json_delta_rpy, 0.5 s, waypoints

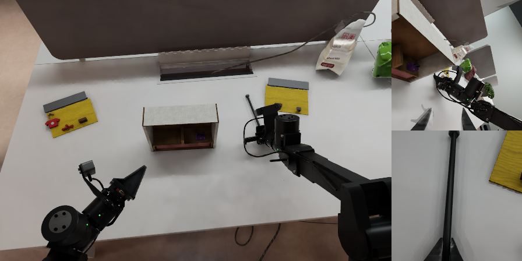R 590 -247 11, 76 12 -64, 15 -99 0, 6. L 384 118 199, 76 -65 -6, -24 -36 90, 25. Camera 164 0 748, 51 -3 -86, -6 -100 0

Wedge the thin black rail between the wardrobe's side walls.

{"right": {"position": {"x": -32.6, "y": 22.4, "z": 91.8}, "rotation": {"roll": 8.9, "pitch": 3.0, "yaw": 5.6}, "grip": 0.00}, "left": {"position": {"x": 8.3, "y": -71.4, "z": 29.9}, "rotation": {"roll": -31.4, "pitch": 2.1, "yaw": -21.0}}}
